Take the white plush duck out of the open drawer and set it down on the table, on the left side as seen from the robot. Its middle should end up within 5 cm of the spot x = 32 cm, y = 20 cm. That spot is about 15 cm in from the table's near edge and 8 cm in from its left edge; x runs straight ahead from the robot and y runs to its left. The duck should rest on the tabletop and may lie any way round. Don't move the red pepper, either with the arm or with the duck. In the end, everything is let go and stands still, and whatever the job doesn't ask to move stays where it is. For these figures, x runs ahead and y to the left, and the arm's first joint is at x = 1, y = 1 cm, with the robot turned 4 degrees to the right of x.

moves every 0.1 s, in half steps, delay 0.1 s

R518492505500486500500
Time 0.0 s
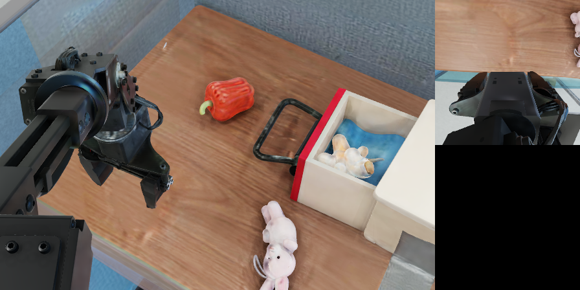C554 R478631328503600503410501544056

R538488508498470500500
R581476516498446500489
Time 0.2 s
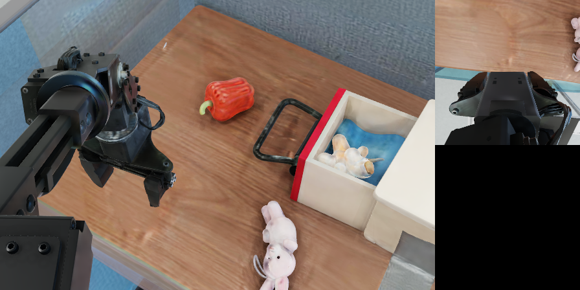C554 R479630328503600503406502535056

R615468524498426500489
R640470527498424502485
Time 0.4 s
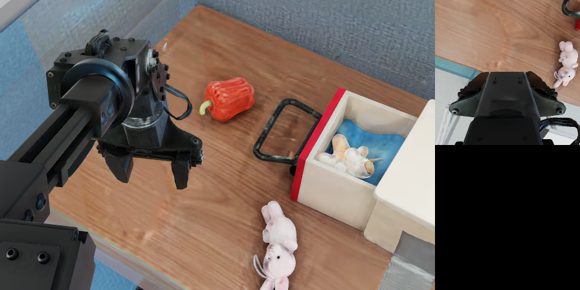C554 R488626330503600504400503507049

R647476525494420502490
R651482524494420500490
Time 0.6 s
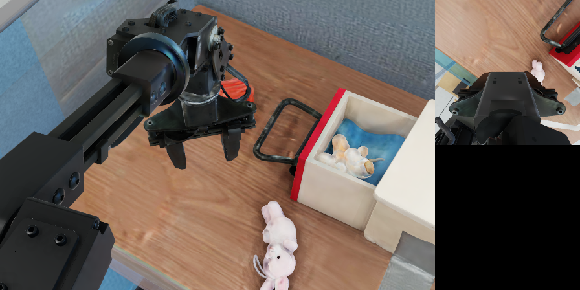C554 R501622334502600504404503472039

R651490524494418502494
R643510521494420504500
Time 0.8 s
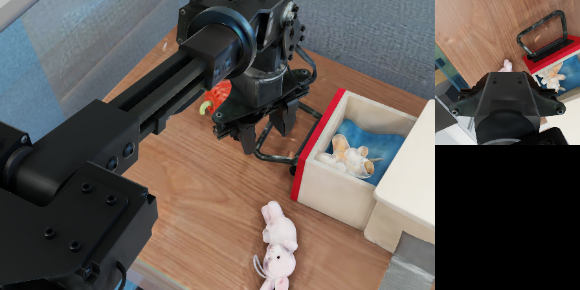C554 R515619337501600503419503441033

R637528519494424504500
R586546508494460504500
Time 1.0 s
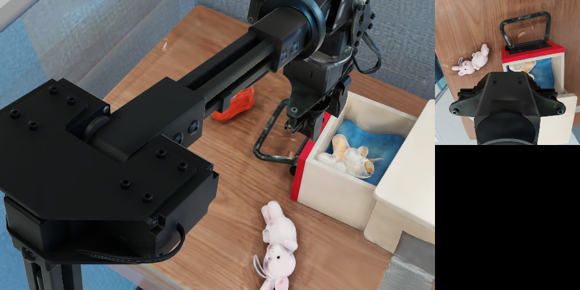C554 R528619340501600502443502418032

R542558500496492502500
R512540499
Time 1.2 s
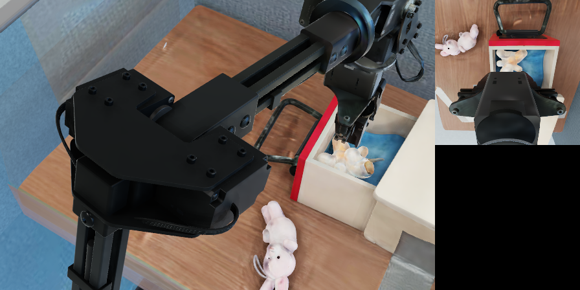C554 R535623341500600500452500412032

R504518500
R502510498
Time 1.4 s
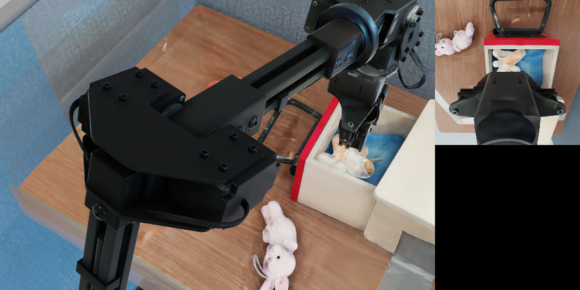C554 R536625341500600500452500412032

R502510498
R502510498
R502510498
R502510498
R502510498
R502510498
R502510498
R502510498
R502510498
R502510498
R502524496
R504542496
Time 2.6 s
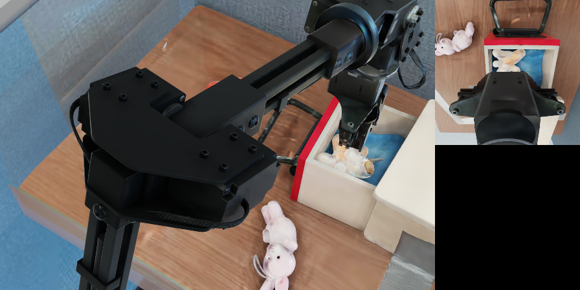C554 R537625342500600501453501412032

R504552494
R502556494
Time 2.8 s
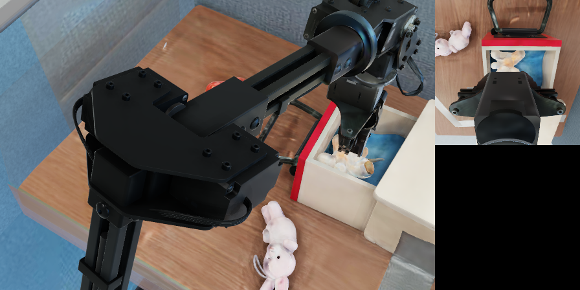C554 R537628342501600501453502412032

R500548494
R500538494
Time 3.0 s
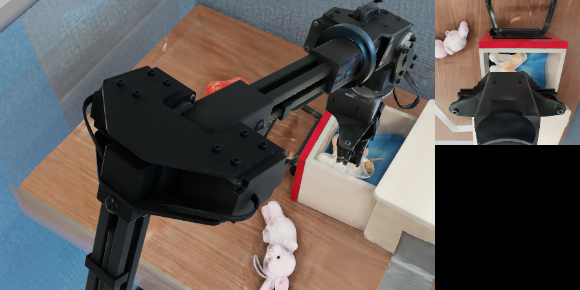C554 R537633341501600501453501412032

R500526496498500502494
R500520496498500502494
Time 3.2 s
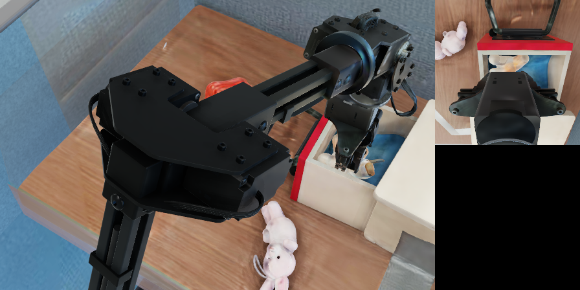C554 R537635341501600501453501412030

R500518496498500502488
R500516496498500502488
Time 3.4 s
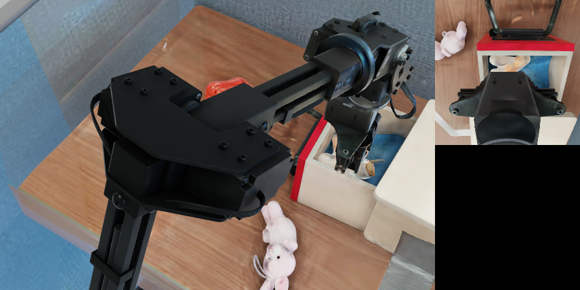C554 R537635341500600501453501412024

R500506496498500502488
R500496498498500502491
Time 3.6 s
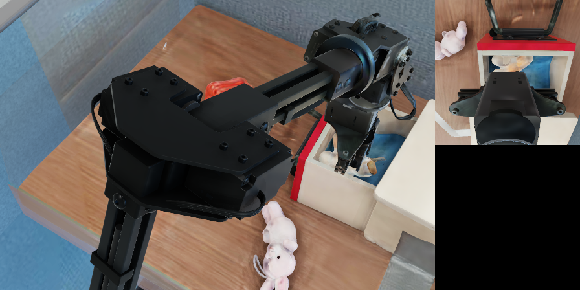C554 R537636341500600501453501412015

R500462498498500502492
R500430498498500502494
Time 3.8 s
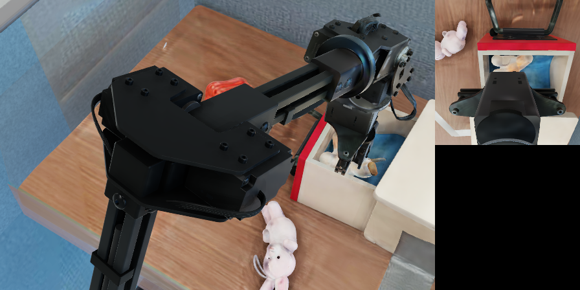C554 R537635340499600499453499412009

R504422502502500500495
R506424504504500498495
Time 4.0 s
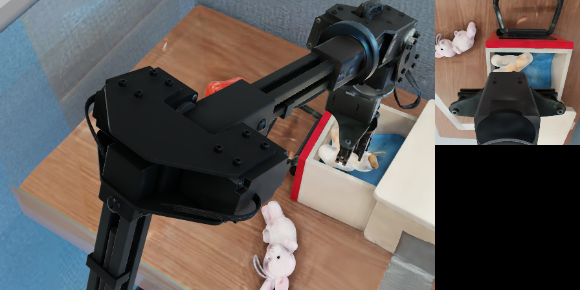C554 R536629340498600498453497412008

R504458500502500498495
R504486502502500498504
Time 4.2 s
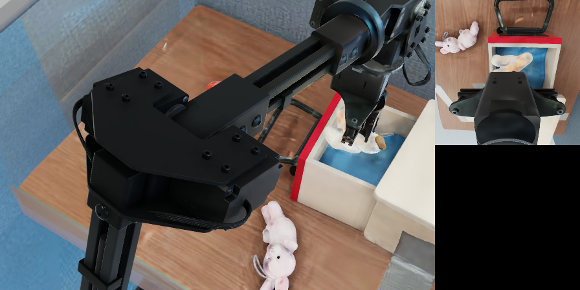C554 R536622340498600499453498412008

hold
hold
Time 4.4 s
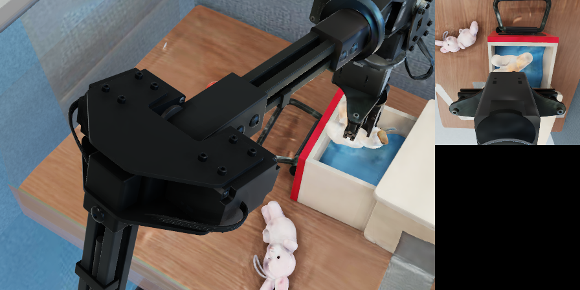C554 R536621341499600499453499412008

hold
R486494505
R470488509
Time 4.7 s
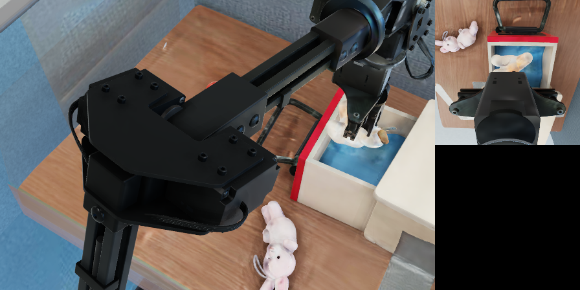C554 R537621341499600499453499412008

R429486520
R397488531
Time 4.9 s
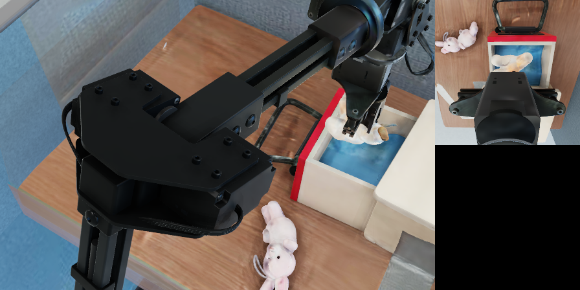C554 R535619341499600500450500413008

R368500543498494500500
R358510545500492500500
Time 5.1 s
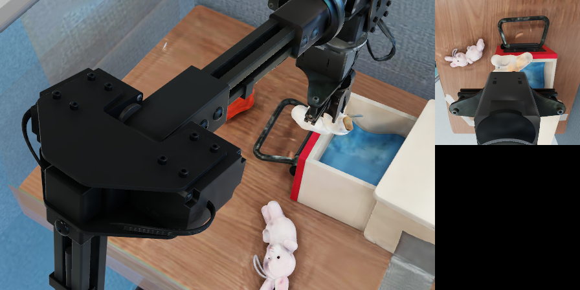C554 R525618344498600500449499414008

R356526545500490500500
R358534543498490500500
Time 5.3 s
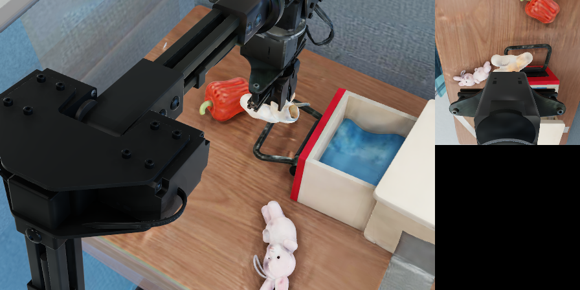C554 R512619348498600500448499414008

R364550539498490500500
R368566537498490500500
